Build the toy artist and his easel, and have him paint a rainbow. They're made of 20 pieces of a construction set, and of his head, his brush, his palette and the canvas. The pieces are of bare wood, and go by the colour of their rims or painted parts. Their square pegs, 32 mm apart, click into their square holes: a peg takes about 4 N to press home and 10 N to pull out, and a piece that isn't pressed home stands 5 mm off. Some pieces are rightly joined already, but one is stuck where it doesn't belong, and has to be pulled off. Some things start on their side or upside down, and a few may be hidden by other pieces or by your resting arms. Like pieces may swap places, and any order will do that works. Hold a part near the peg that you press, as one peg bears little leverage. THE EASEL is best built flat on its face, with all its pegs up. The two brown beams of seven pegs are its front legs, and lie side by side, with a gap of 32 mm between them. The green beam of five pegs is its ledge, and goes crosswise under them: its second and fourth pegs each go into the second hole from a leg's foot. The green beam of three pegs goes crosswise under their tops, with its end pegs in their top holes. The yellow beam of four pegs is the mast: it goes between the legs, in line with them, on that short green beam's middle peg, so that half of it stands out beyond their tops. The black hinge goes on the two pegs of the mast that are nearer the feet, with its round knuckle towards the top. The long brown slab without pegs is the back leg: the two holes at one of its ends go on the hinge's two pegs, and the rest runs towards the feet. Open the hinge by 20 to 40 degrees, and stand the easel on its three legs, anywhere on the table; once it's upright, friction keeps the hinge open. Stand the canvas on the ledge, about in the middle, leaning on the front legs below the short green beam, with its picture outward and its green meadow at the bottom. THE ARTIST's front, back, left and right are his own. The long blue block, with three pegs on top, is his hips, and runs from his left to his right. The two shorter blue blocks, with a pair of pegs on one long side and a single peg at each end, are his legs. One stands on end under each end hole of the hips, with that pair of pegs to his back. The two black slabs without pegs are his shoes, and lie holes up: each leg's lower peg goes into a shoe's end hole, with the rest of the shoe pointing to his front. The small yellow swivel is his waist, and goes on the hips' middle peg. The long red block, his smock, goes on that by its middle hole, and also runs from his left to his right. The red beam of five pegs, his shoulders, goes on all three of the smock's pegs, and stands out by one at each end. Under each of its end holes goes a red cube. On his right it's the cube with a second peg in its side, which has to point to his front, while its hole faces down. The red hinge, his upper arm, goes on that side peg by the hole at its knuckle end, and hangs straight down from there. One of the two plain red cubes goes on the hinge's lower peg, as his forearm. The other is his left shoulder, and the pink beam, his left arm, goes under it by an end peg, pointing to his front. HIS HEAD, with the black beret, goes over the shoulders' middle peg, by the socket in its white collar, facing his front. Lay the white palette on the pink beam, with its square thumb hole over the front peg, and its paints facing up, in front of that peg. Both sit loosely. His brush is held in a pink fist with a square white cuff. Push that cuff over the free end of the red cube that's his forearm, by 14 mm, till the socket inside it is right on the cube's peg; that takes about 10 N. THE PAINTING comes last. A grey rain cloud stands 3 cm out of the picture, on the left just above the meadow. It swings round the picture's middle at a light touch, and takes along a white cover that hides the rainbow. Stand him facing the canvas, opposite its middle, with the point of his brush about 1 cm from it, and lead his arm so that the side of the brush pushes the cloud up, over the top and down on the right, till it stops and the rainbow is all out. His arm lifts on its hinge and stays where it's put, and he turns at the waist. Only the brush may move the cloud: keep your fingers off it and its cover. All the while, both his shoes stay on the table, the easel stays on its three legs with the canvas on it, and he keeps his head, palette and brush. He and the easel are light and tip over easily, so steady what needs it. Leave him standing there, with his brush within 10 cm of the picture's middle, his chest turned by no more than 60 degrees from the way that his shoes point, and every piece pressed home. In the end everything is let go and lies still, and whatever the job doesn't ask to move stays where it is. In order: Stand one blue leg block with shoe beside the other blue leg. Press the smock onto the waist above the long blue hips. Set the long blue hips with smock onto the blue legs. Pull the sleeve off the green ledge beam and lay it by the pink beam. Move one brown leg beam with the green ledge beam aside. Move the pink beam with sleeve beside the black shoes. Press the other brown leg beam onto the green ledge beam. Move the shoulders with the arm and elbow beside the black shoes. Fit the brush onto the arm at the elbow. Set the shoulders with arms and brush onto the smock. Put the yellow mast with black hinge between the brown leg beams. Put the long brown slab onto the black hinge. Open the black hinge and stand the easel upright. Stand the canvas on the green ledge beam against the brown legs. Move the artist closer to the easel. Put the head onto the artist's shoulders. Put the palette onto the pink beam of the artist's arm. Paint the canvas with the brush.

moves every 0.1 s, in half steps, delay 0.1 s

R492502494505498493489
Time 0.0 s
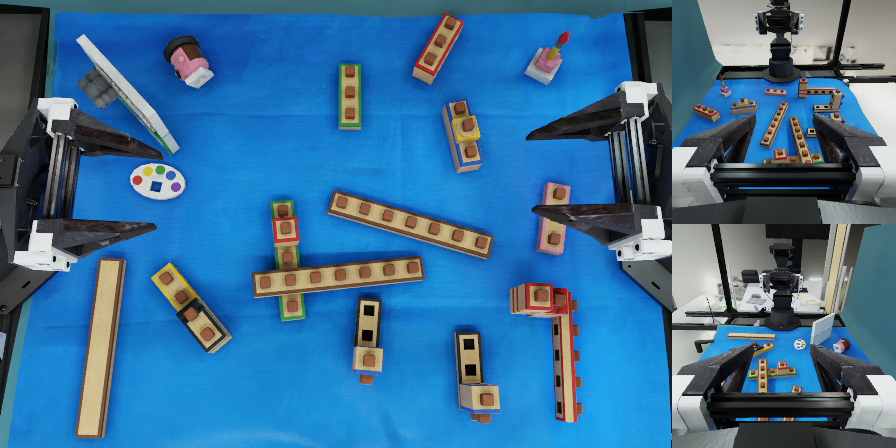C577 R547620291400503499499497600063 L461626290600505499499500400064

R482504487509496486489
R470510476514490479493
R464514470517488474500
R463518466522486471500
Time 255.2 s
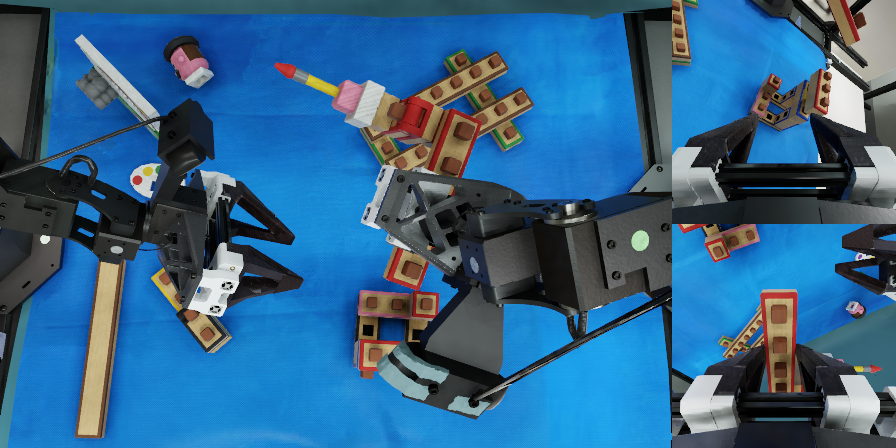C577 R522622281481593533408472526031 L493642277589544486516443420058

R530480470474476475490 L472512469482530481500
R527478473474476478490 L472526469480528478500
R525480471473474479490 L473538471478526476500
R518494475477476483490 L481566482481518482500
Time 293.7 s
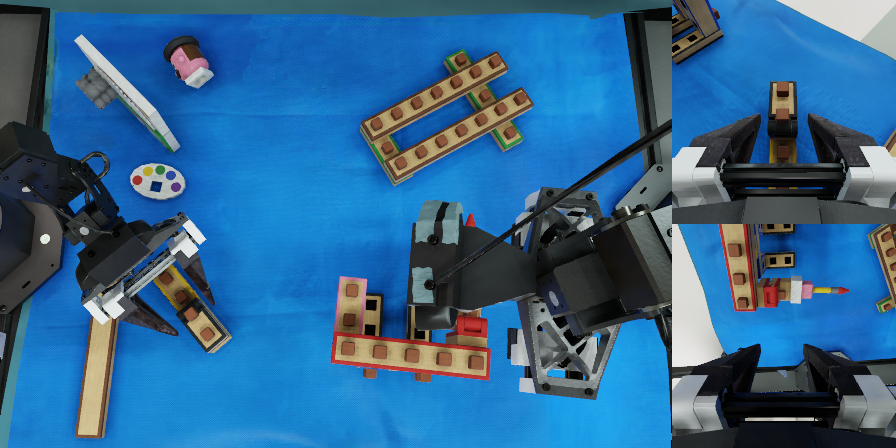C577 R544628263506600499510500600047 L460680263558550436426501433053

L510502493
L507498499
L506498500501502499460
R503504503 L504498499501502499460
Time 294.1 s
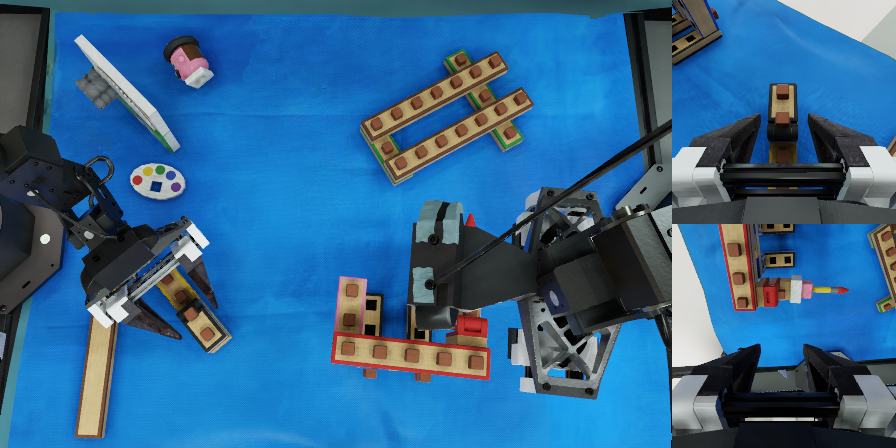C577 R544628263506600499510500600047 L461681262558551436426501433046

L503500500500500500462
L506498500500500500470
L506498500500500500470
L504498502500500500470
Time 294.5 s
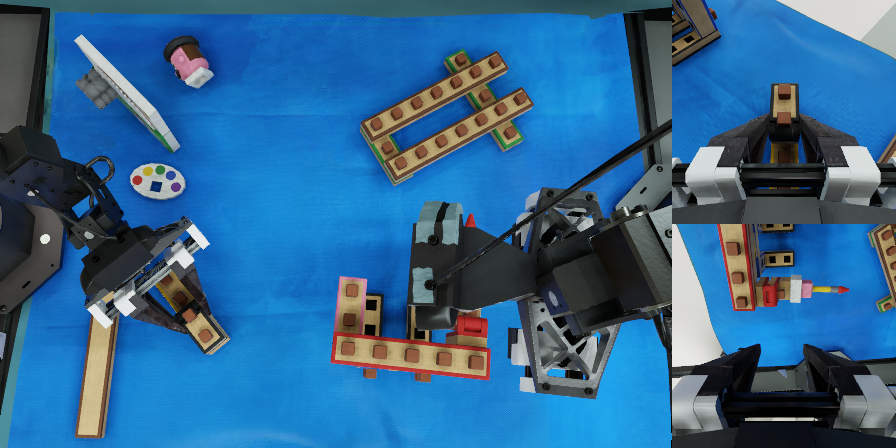C577 R544628263507600499510500600047 L461681262557551436425501434031

L506498500
L503500500
L506498500
L506498500
L504498502
L506498500
L504498499
L506498500
L504500502
L504498502
L506498500
L506498500
L506498500
L506498500
R488512517503506506500 L504478502
R476522536505512512500 L507458505500496500490
R468534554506516519500 L507442505
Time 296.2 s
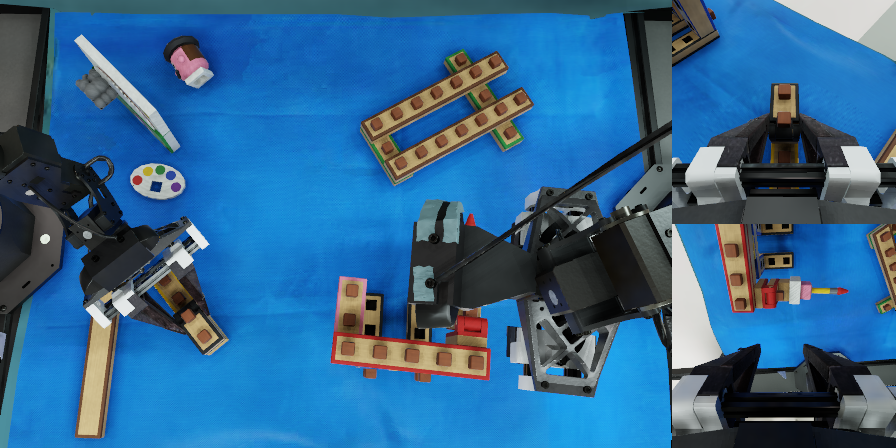C577 R544629264505600500511500599047 L460679262557551436425500434031

R465540565508518523500 L508438506
R471534557506514521500 L507448505
R474534560508512520500 L525444507500496489490
R476536563508512523500 L542436510498490483490
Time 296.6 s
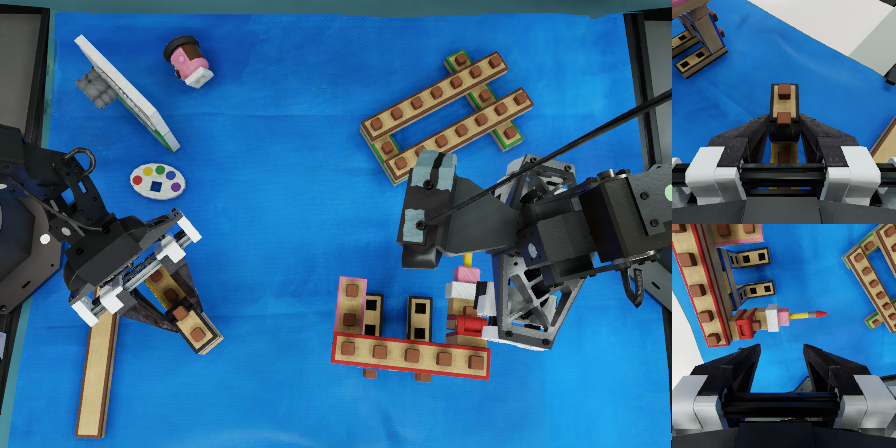C577 R538636274492600504520498598047 L461670262558551436426500433031

R478536564509512522500 L549434509496488484490
R480536567510512523500 L557442515496486481490
R484538572510512523500 L566450518498484477490
R486534567510510523500 L566458521497482479490
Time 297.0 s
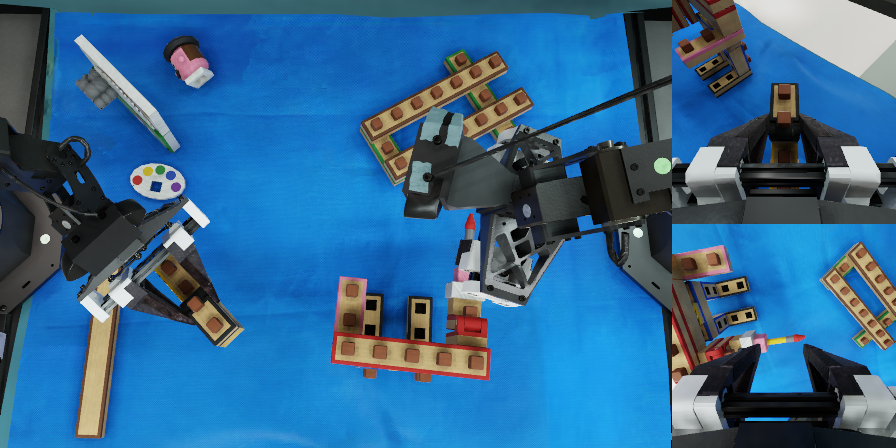C577 R535642285479597510527496596047 L468661265567544440431507428031

R492536570510508523500 L568460524495480480490
R496538572510506526500 L571454530497478479490
R497534568510506523500 L564458528496480481490
R503536568512504525500 L565458532496478481490
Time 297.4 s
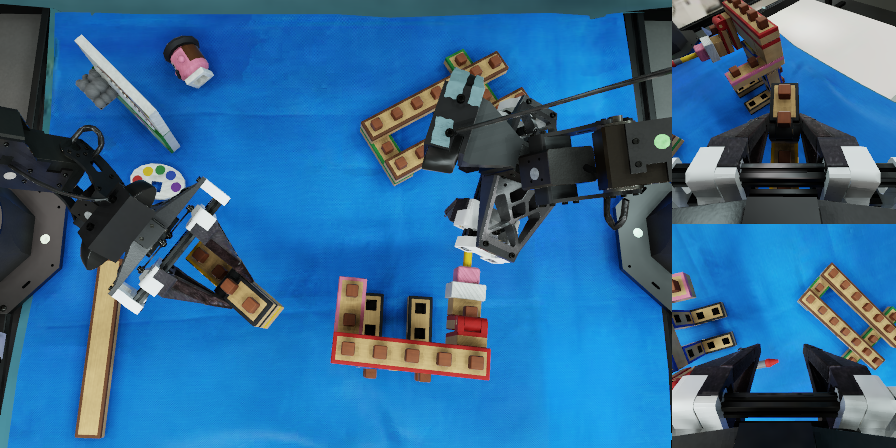C577 R534648297466592516533495594047 L479655269578534448441515421031

R510540567513502526500 L568454538498474480490
R510534558510502523500 L560460532496478481490
R519536553510500523500 L558460536496476484490
R528542551510498526500 L562458544498474483490
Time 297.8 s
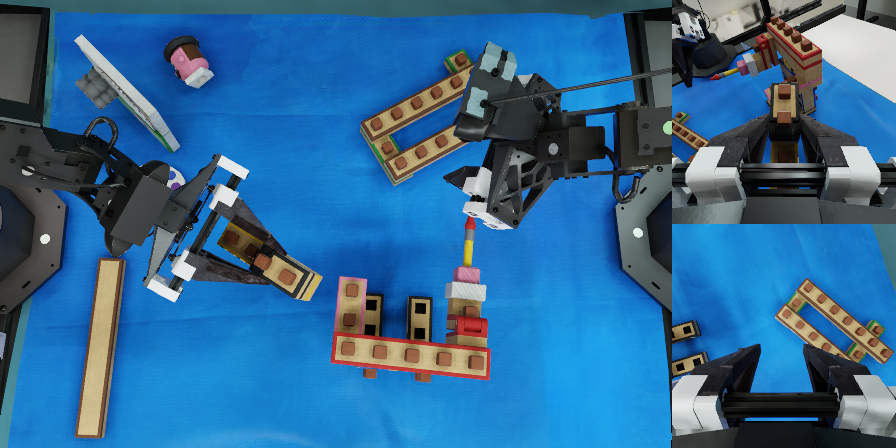C577 R536654308453585523535494594047 L488649276588526459454520414031

R525536542509496522500 L554462538498476486490
R533536530508494523500 L552464542496476487490
R539538519508492523500 L551466543498476489490
R539540513506490521500 L548468543498476489490
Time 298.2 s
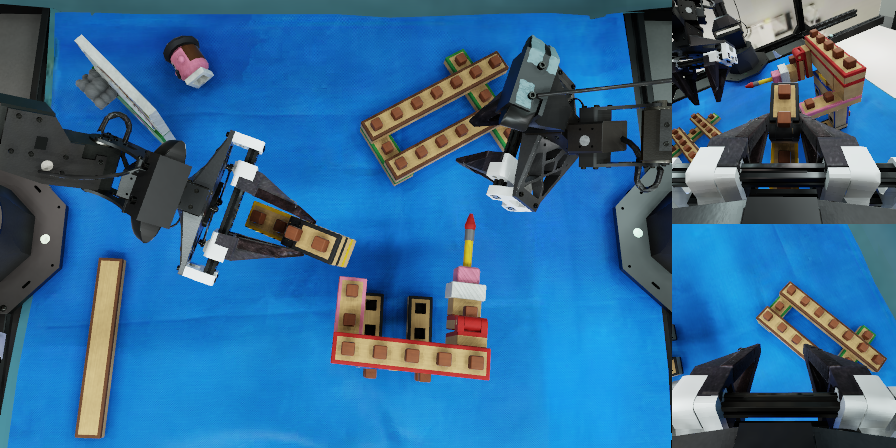C577 R542660314440575526534495594047 L496644283594519473469523408031

R524526508502494511500 L532476525498484491490
R521526499500494508500 L526478519497488494490
R519526494500494508500 L525478515497488494490
R519528494498494507500 L525480518499488493490
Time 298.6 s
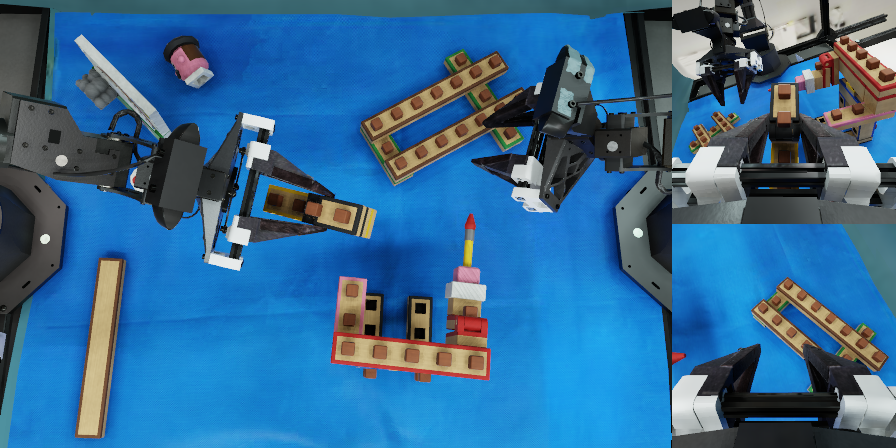C577 R547664315431569524530496595047 L501642289597516483479524405031

R517526492498494504500 L522482515500490494490
R514522495498496504500 L519482515499492496490
R512520495498496504500 L518480511497494494490
R512520495 L518480511499494496490
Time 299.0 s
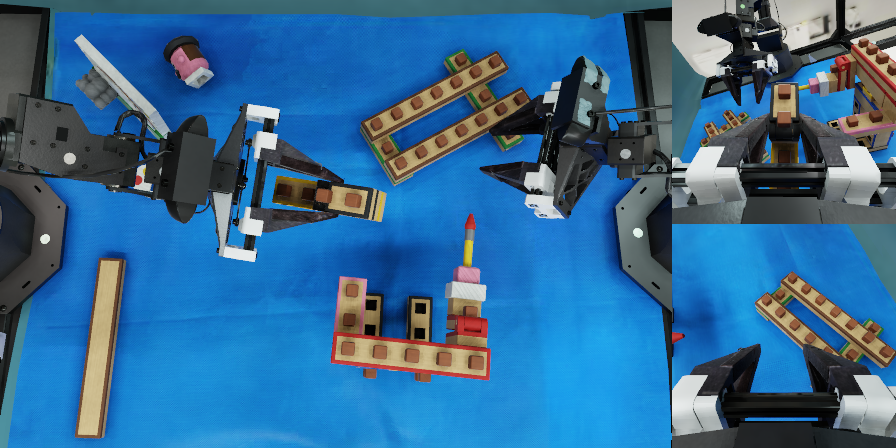C577 R550667314427565522527498596047 L504641292598514489486524404031

R514520495499496501500 L518482511499494496490
R513520496499496501500 L517482509500494494490
R507516499 L513484505500496494490
R504512499 L510484502
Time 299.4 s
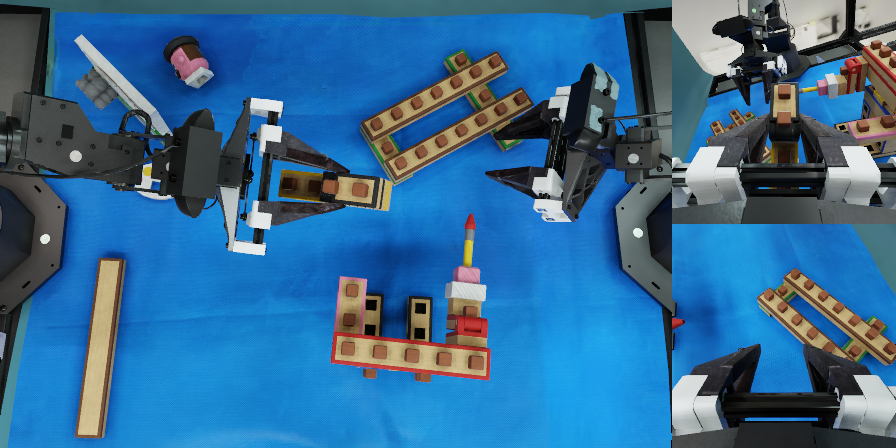C577 R552669313425563520525499597047 L505641295599514493490524404031

R503512497 L509484498
R503512500 L509484495
R503512500 L509484495
R501510499 L509486495
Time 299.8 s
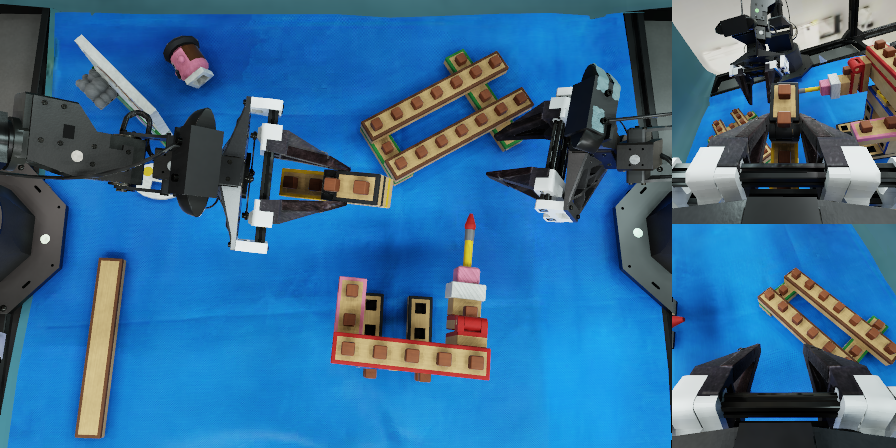C577 R552669313425563520524499597047 L505641295599514494491524403031

R501510499 L507484493
R501510499 L507484493
R501512499 L507482493
R503512500 L507482496
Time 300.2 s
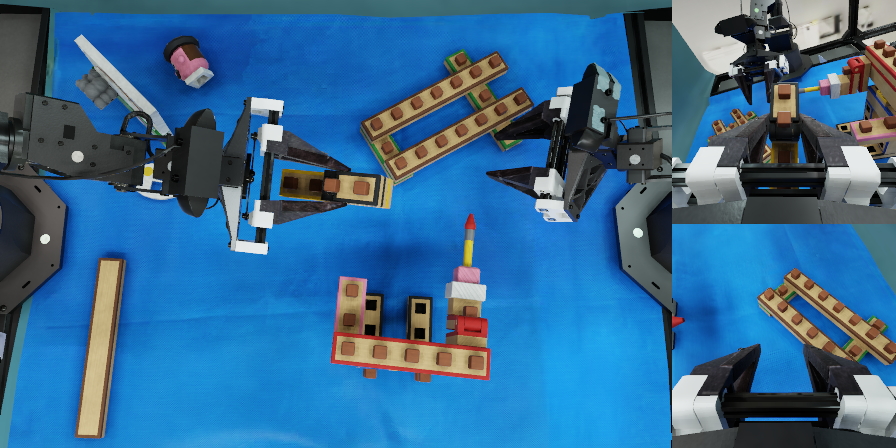C577 R552669313425563520525499597047 L505641295599514494490524403031

R501510499 L507484496
R501510499 L509482498
R500508500 L507484496
R501510499 L509482498
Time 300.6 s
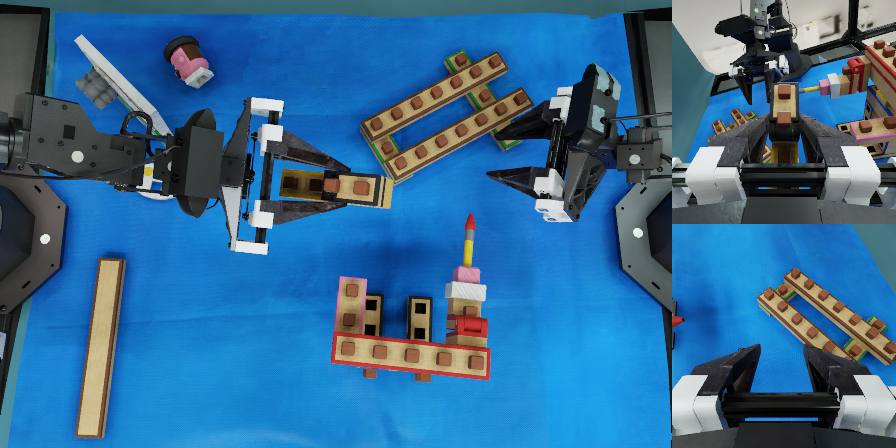C577 R552669313425563520525499597047 L505641295599514494490524403031

R501510499 L507484496
R501526499 L523480522499488496490
R504542499500500500500 L540476550497474494490
R506538500 L534478540497478494490
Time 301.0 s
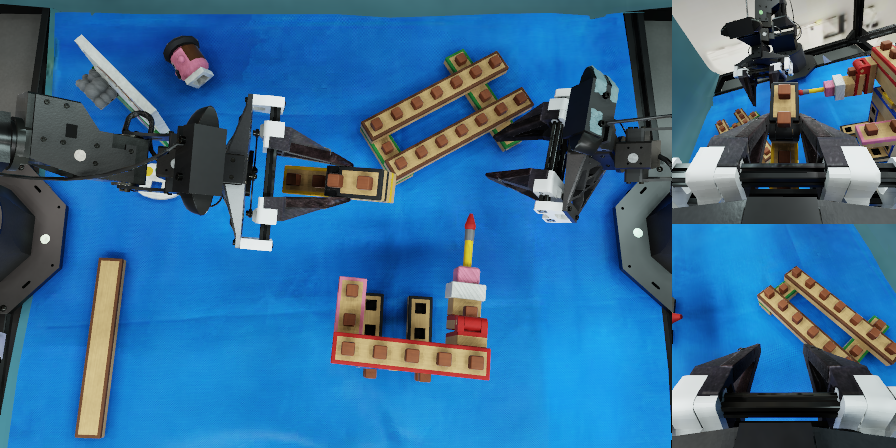C577 R552671313425563520523498597047 L507640298599513498495525403031

R506528503496506501500 L534484542494474497490
R504522504497506500500 L538488552494468500490
R504516504 L540494561490464504490
R503512503 L539500562487462507490
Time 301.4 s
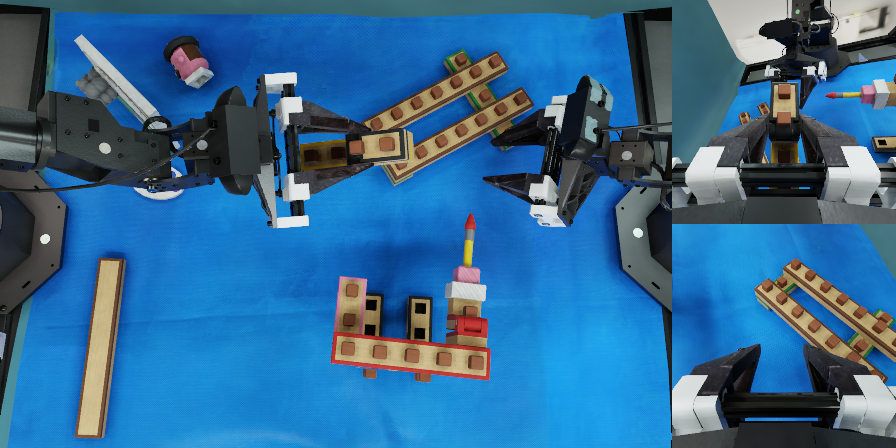C577 R553675313424562521525499597047 L512640307598515516512525404031

R503510500 L537510555484464509490
R503508500 L535516544481466512490
R503508500 L534526531477470513490
R501508499 L535530520474474513490
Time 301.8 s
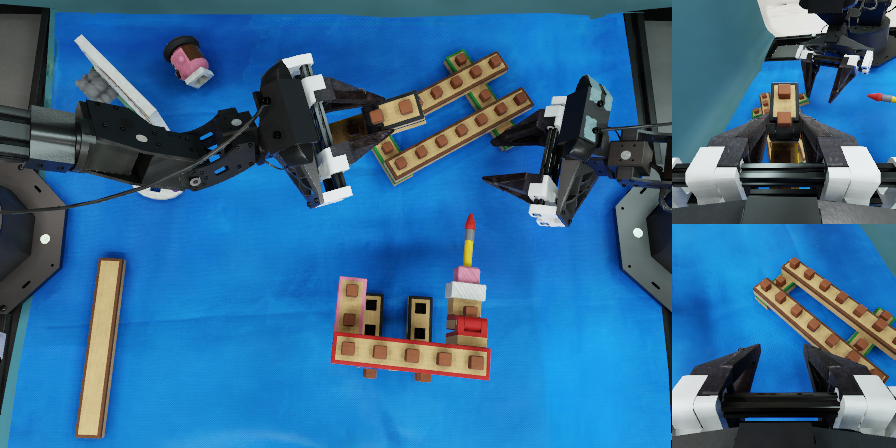C577 R553675314424562521526499597047 L517646318590526536531520407031

R503508500 L537534504471480516490
R503508500 L537536493468484516490
R503508500 L538532479467490511490
R503508500 L537526472469492507490
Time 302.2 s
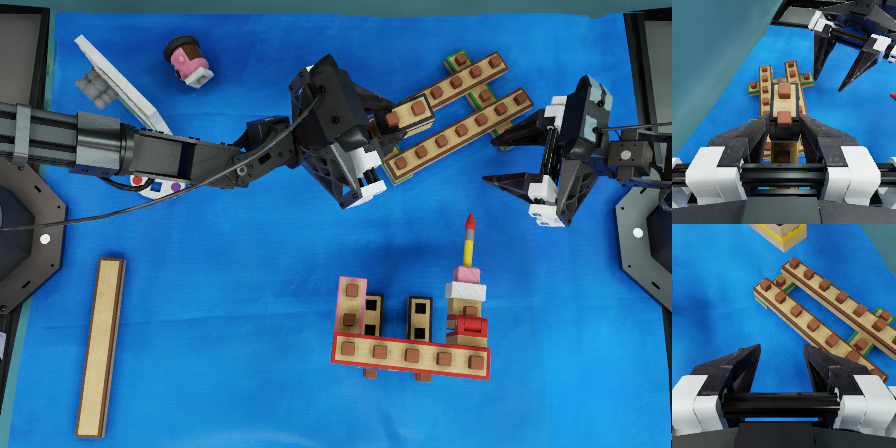C577 R553675314424562521526499597047 L522656320580543542541511410030

R503508500 L529520484479494503490
R503508500 L519518496486496499490
R503508500 L513502502493498495490
R503508500 L509496510497498494490
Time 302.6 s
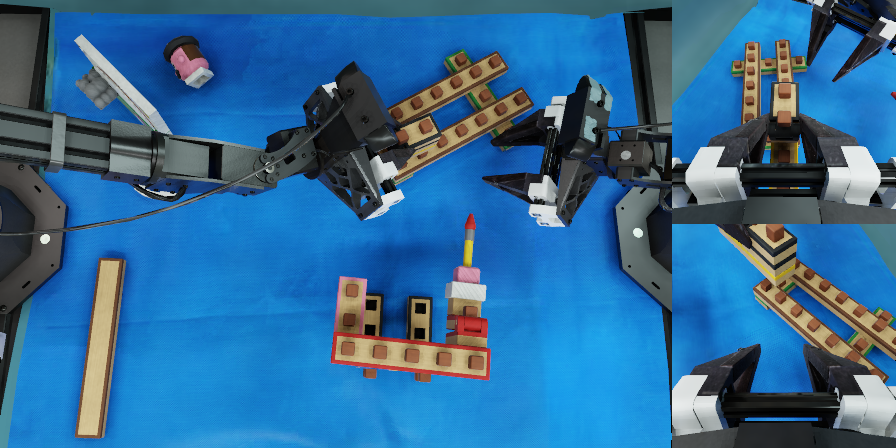C577 R553675314424562521526499597047 L524663318576552539545502411030

R503506500 L508496514
R503508500 L505498520502496496490
R503508500 L502498517
R503510500 L502492514
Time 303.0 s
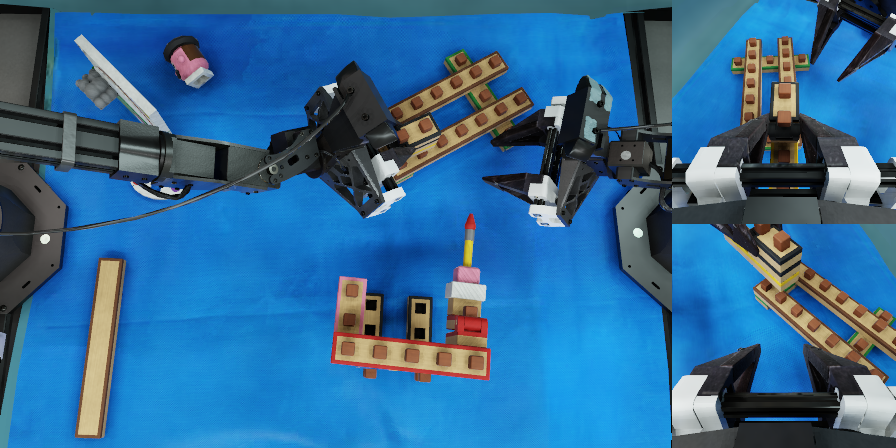C577 R553675313424562521526499597047 L525665320576552540546501411030

R503510500 L502492511
R503506500 L499500514
R501506501 L499502517500498497490
R503508500 L498500515
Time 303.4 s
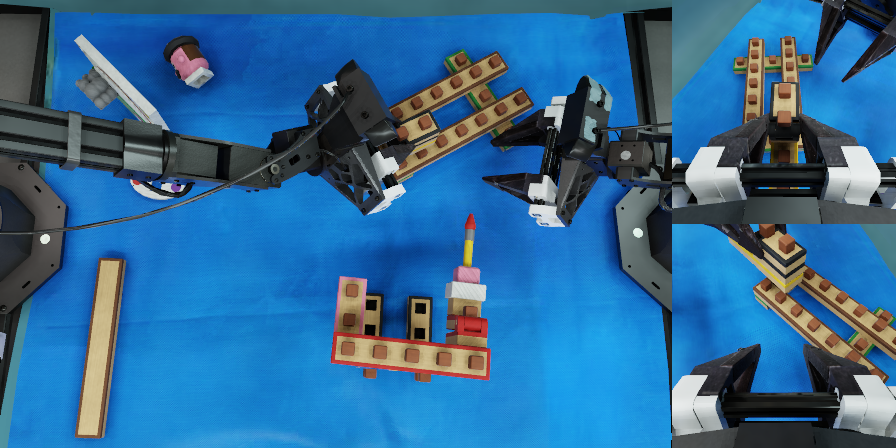C577 R553675313424562521526499597047 L525667321576551541547501412030

R503508500 L500494511
R503508500 L501490507
R503508500 L501490504
R503508500 L501490504
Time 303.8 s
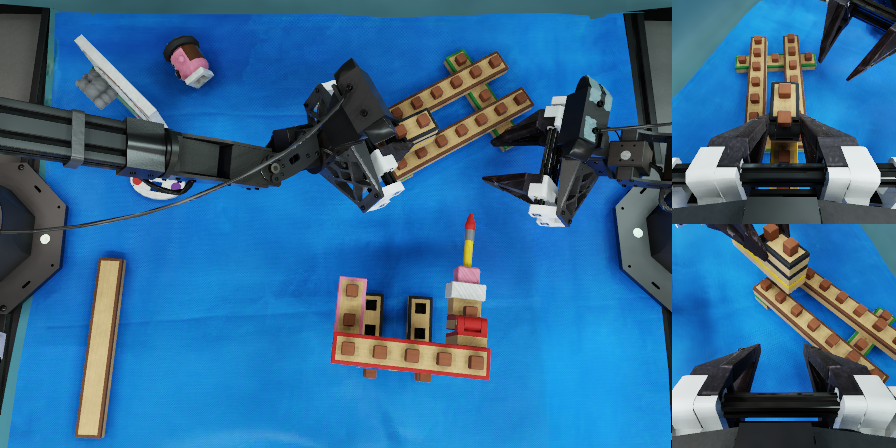C577 R553675314424562521526499597047 L525668322575552541547501412030

R503508500 L501490504
R503508500 L500490506
R503508500 L500488506
R503508500 L503488506
R503508500 L503486506
R503508500 L503486506
R501508499 L503486506
R501506501 L503486506
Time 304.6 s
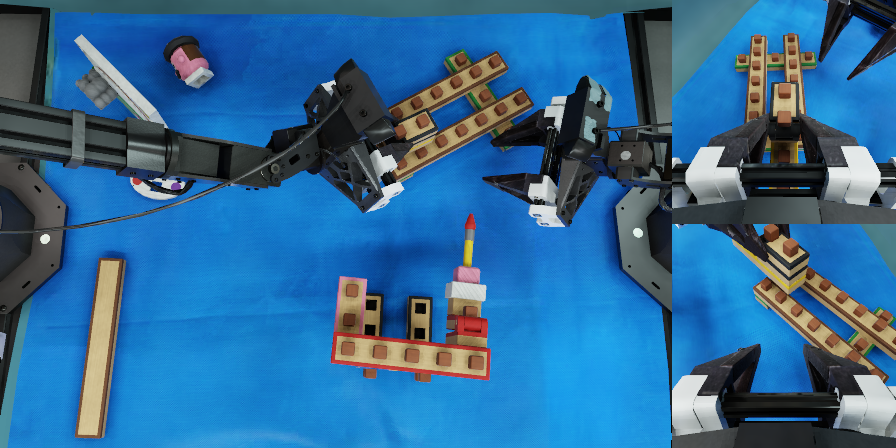C577 R553675314425562521526499597047 L524668322575552541547501412030

L503486506
L503488506
L503486506
L503486506
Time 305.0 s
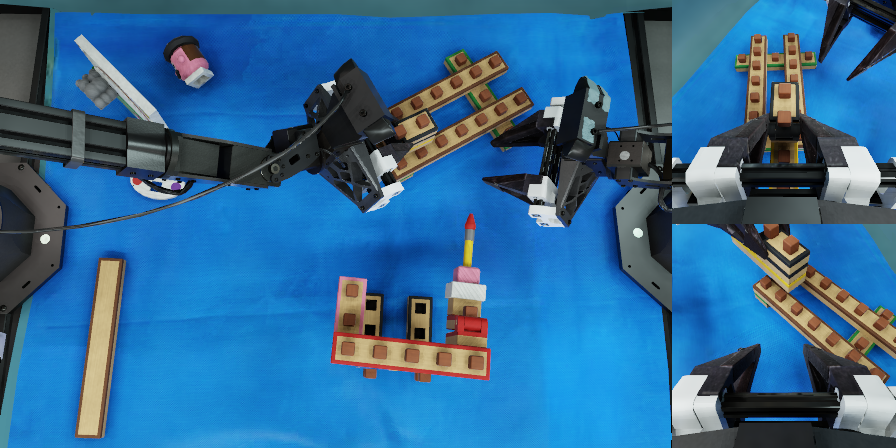C577 R553676313425563521526499597047 L524668322575552541547501412030

L503484506
L503486506
L503486506
L500498508501498499490
L498504513501494499490
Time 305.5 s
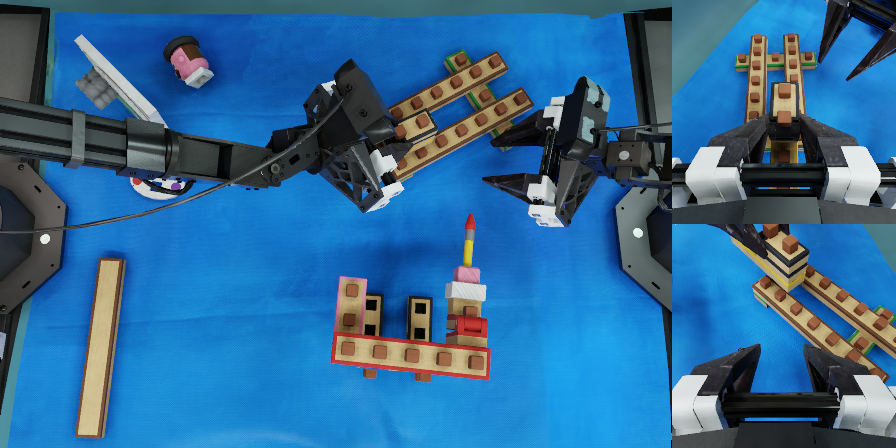C577 R553676314425563521526499597047 L524668322575552541547501412030

L497504514
L497504511
L495502515500496497490
L497502514
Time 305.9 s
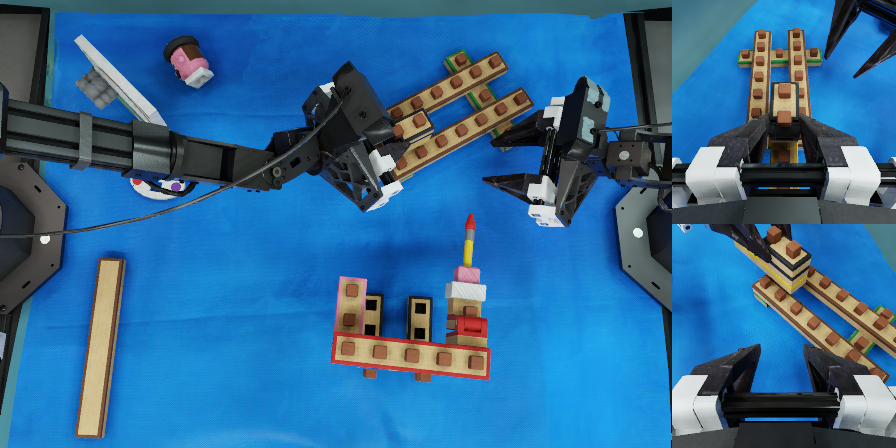C577 R553676314425563521526499597047 L524671323574552543549501413030

L498500515502494496490
L498500513502496496490
L500494508
L500490506
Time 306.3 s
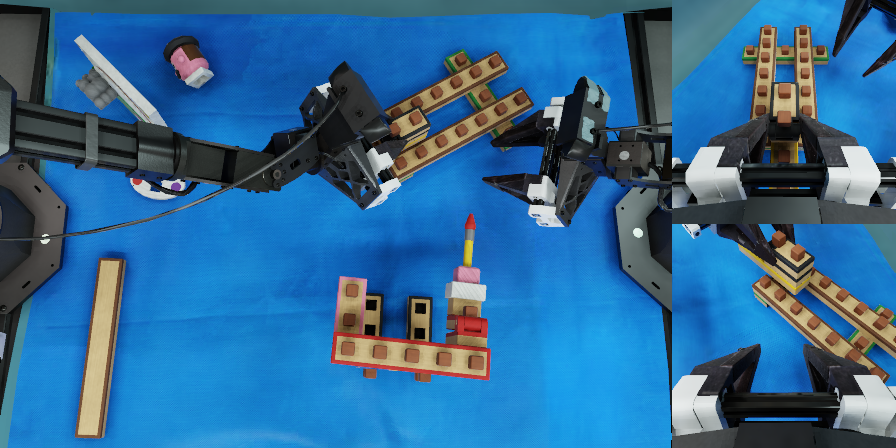C577 R553676314425563521526499597047 L523673325573552545552501414030

L500490506
L501488504
L503490506
L503490506
L501488504
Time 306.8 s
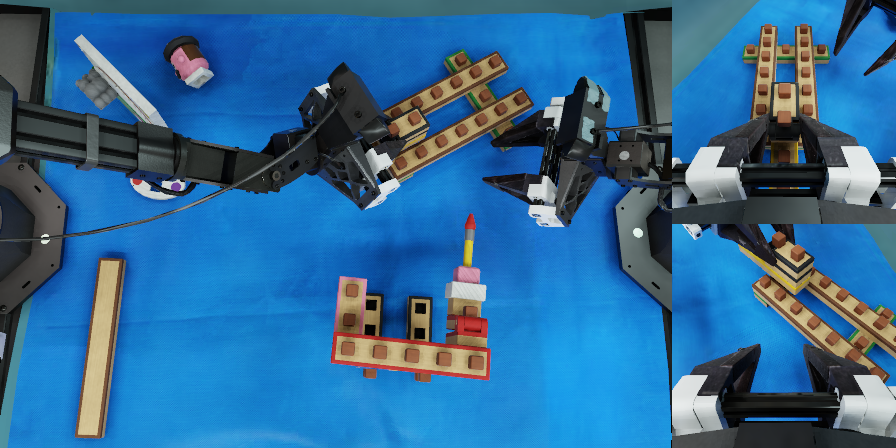C577 R553676314425563521526499597047 L523673325573552545552501414030

L503486503
L501488504
L503486506
L503486506
L503486503
L501488504
L503486506
L503486506
L505474506500500494490
L508462506499500493490
L508462503499500493490
L508462506500500492490
L508466506500500492490
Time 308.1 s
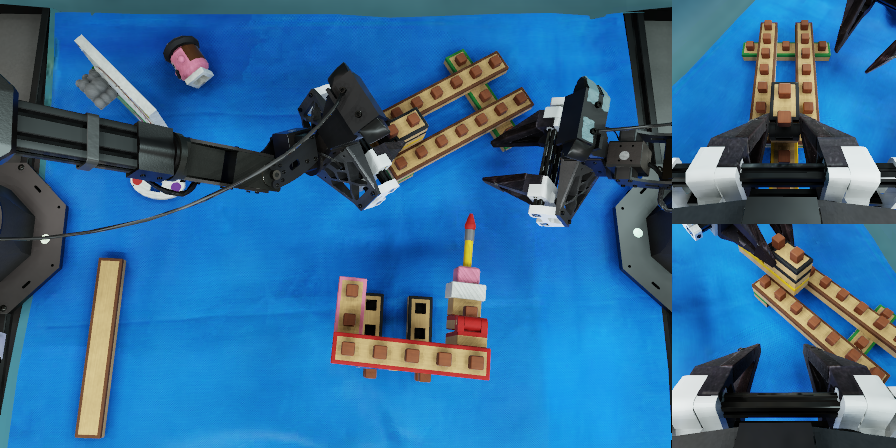C577 R553676314425563521526499597047 L522674325573553544552501414030

L507472505502500493490
L505478506
L504480504502500496490
L504480504
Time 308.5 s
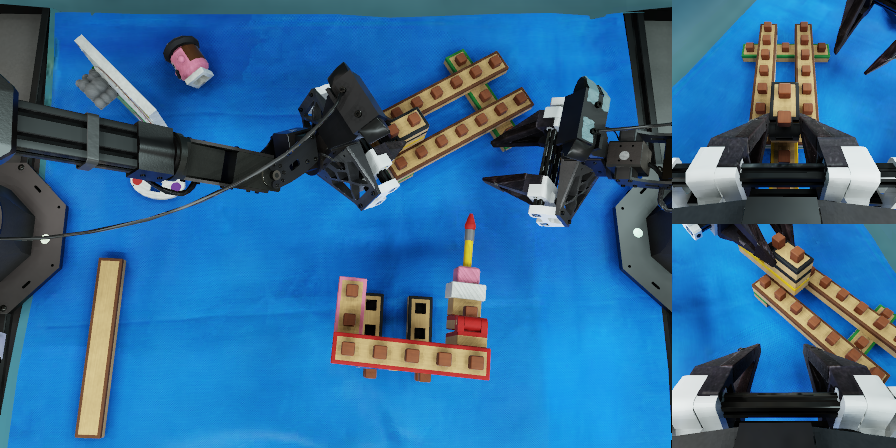C577 R553676314425563521526499597047 L523673325573552544552501414030

L504482504
L504482504
L506482503
L504482504
L504482504
L504480504
L504478504
L504480504
L504482504
L506480503
L503484503
L506480503
L503484503
L503482503
L504482502
L503484503
L503484503
L504482502
L504482502
L504482502
L504490502
L503496503
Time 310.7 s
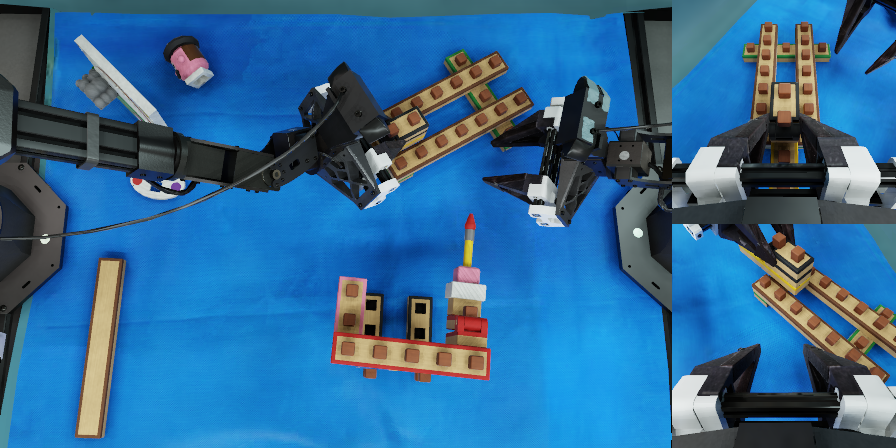C577 R553676314425563521526499597047 L523673325573552544551501414030

L501500504500498500490
L498506504
L500510503
L501510501
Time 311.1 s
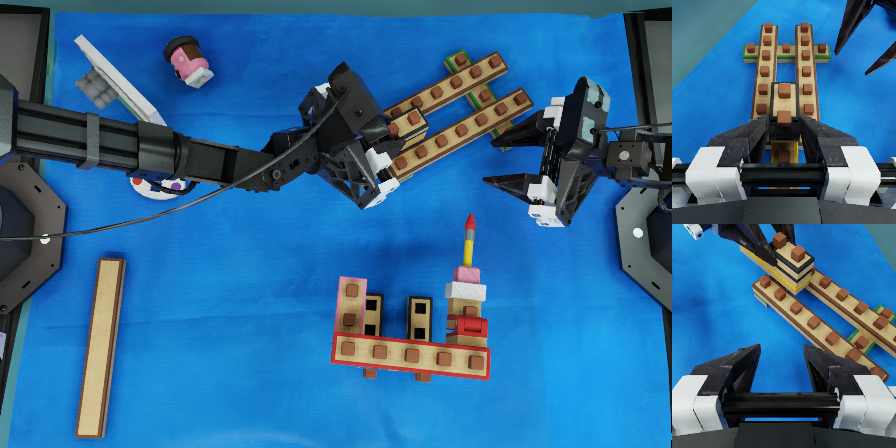C577 R553676314425563521526499597047 L523673325573552545552501414030

L501510501
L503512500
L501510501
L500508503
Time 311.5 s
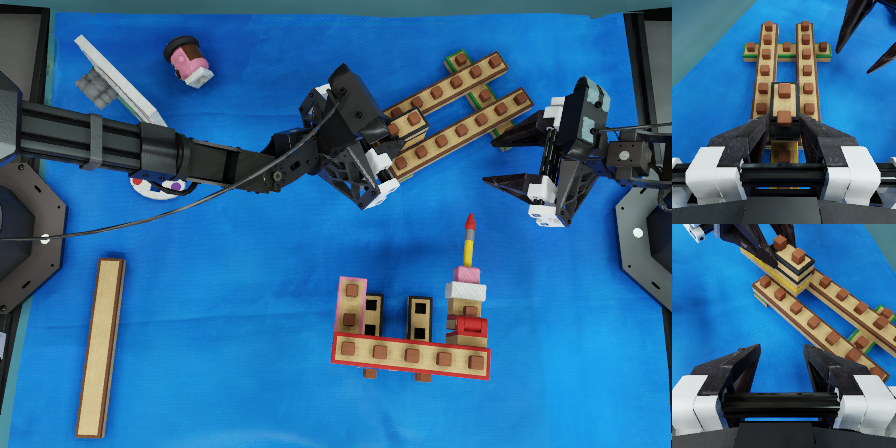C577 R553676314425563521526499597047 L523674325573552545552501414030

L501504501
L500506500
L500506500
L500506503
L500508500
L500508500
L500506500
L500506503
L500506500
L500504500
L500506500
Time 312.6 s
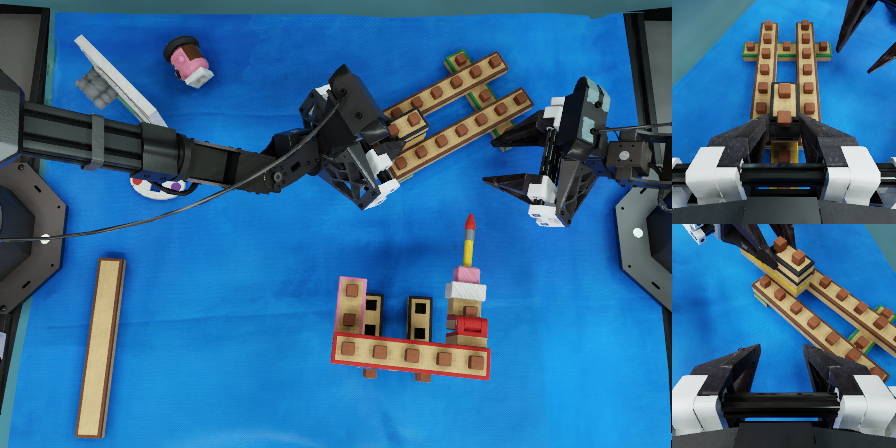C577 R553676314425563521526499597047 L523675325573552545552501414030

L500506503
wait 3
L498508491499502501490
L498516483497504503490
L498514483
L496514481
L496498484499502499490
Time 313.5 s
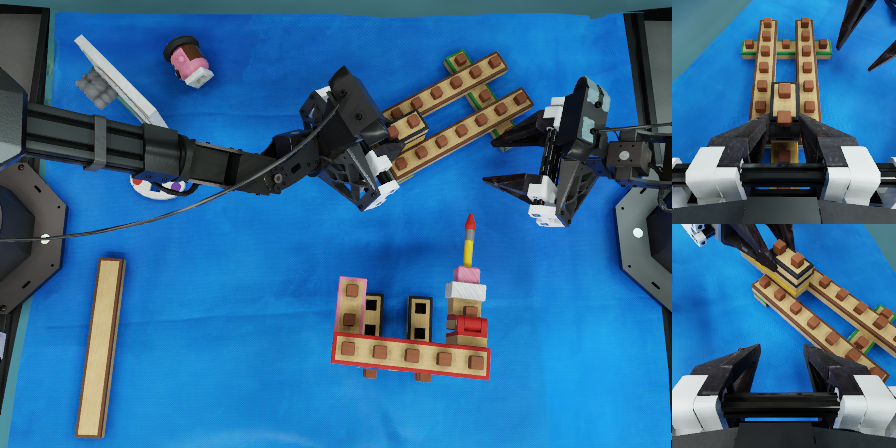C577 R553676314425563521526499597047 L523676325573552544552501414030

L496486484
L505490485501502499490
L513492485
L511490503503502497490
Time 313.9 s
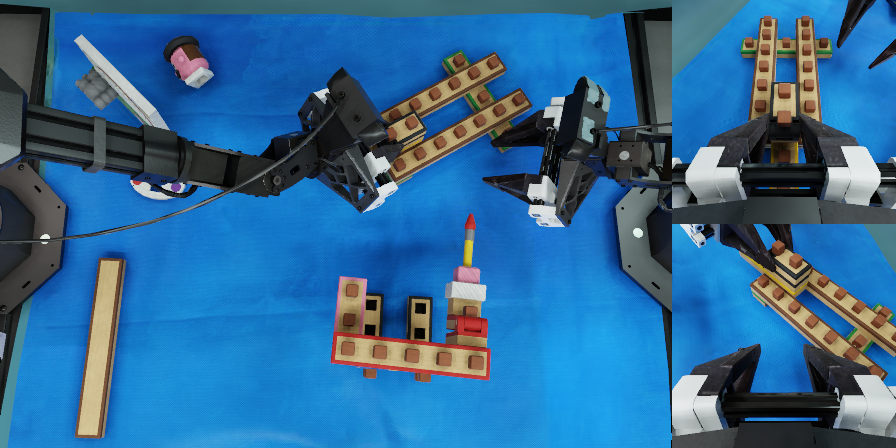C577 R553676314425563521526499597047 L522676325573552545552500415030

L509488522503498497490
L498490518
L488490517499498499490
L490492501499502499490
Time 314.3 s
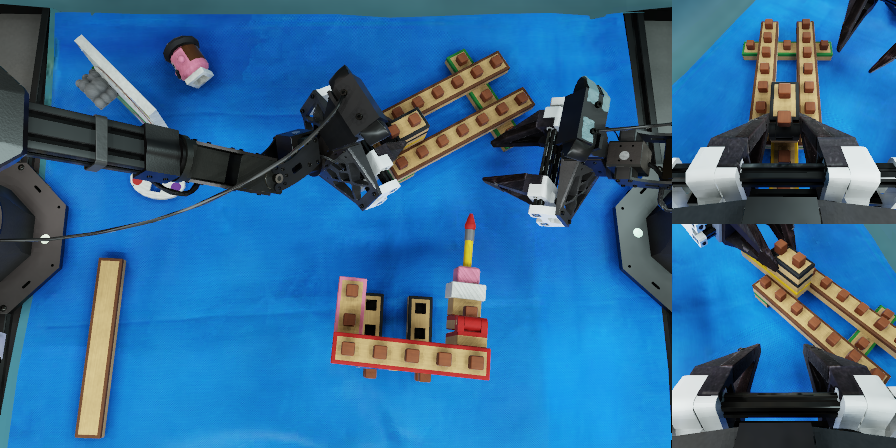C577 R553676314425563521526499597047 L523675325573552545552501414030

L493490487
L496490481499504499490
L498490477
L499492484
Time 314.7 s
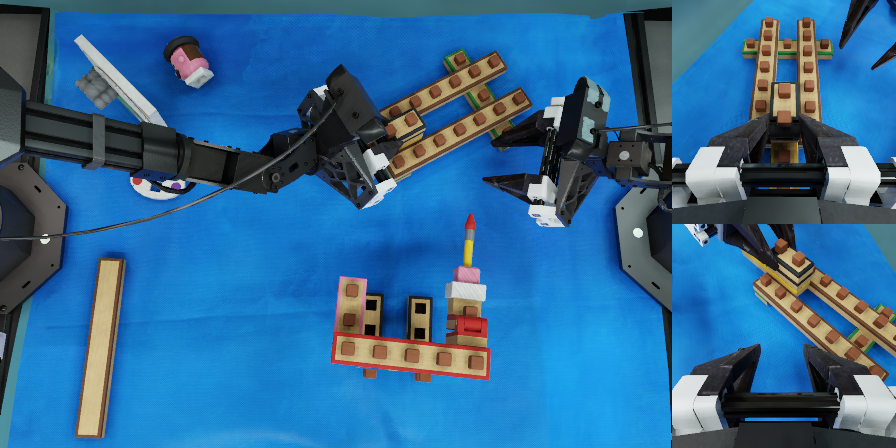C577 R553676314425563521526499597047 L522676326573552544552501414030

L502494490500502500490
L503498497
L503500500501500501490
hold
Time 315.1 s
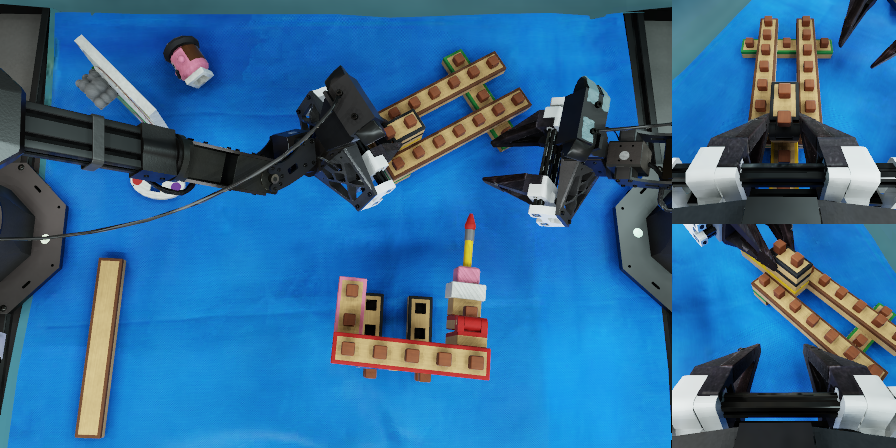C577 R553676314425563521526499597047 L522676325573552544552501414030

hold
hold
hold
hold
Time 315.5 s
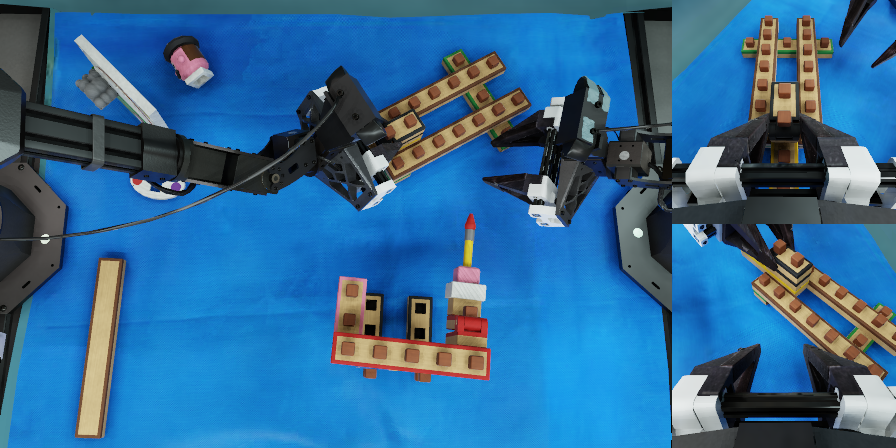C577 R553676314425563521526499597047 L522676325573553544552501414030

L503500497
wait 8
L499506496
L496512490499502501490
L489534488498504507490
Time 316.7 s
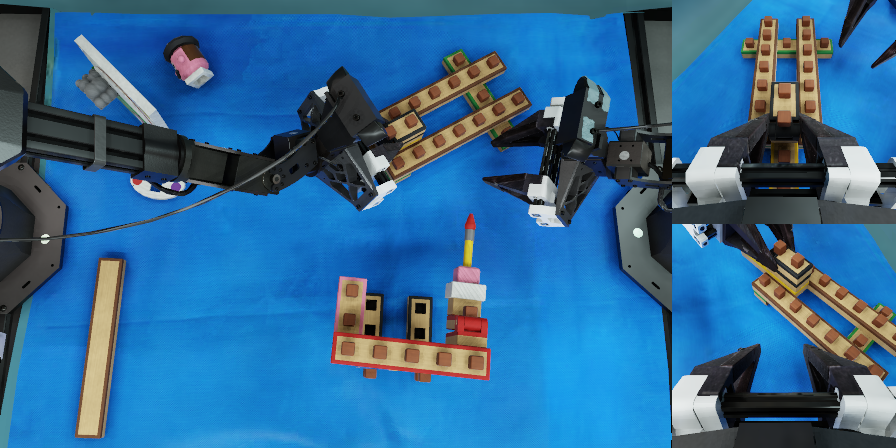C577 R553676314425563521526499597047 L522676325573552545552501414030

L482552484495504513490
L479558484494504514490
L477560483494502514490
L476556486495502513490
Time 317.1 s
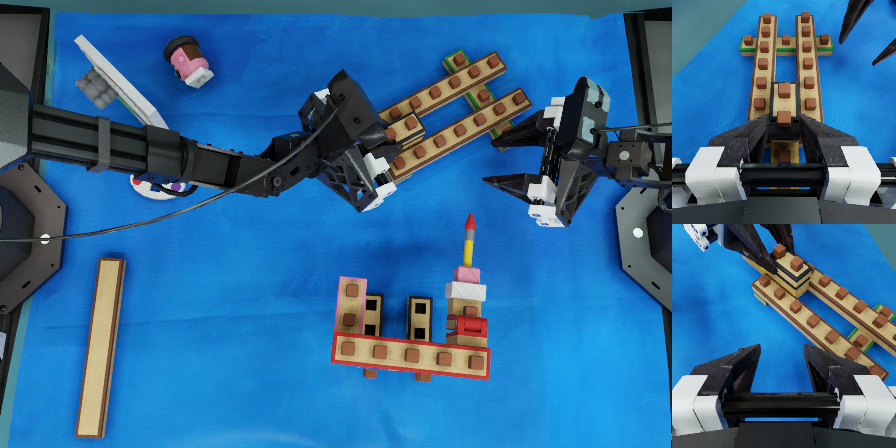C577 R553676314425563521526499597047 L522678325573552544551502414031

L476554486495502513490
L488530490497502506490
L496506493499500501490
L503486494500500497490
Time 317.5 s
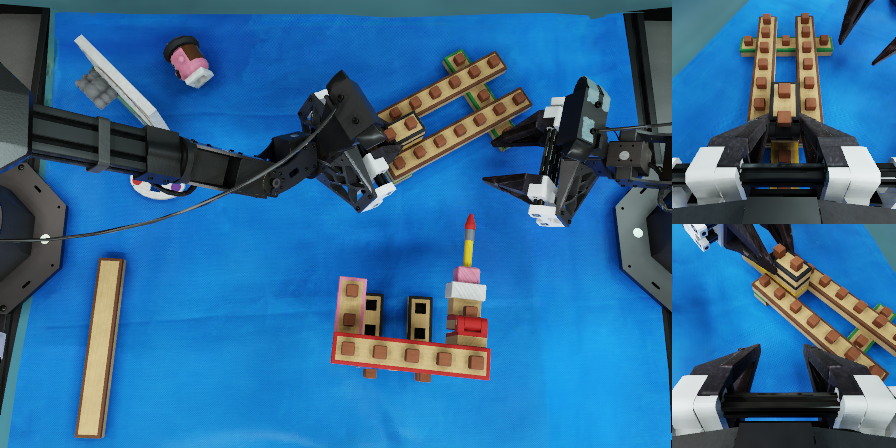C577 R553676314425563521526499597047 L522678325573552544551502414031

L511466498500500492490
L510472496500500494490
L504480499
L500490500500500497490
